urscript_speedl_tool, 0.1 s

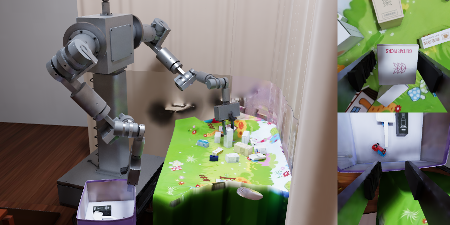R -173 833 1333, -21 96 18, -5 -20 98, 34. L 361 822 1916, 10 98 -19, -84 -2 -54, 55. Camera 923, 0 34 94, 100 0 0

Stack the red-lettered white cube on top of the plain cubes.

speedl(in_tool([0.000, 0.000, 0.000, 0.00, 0.00, 0.00]), a=5) # right
rq_move(164) # right
speedl(in_tool([0.003, 0.000, -0.008, 0.00, 0.00, 0.00]), a=5) # left
rq_move(111) # left
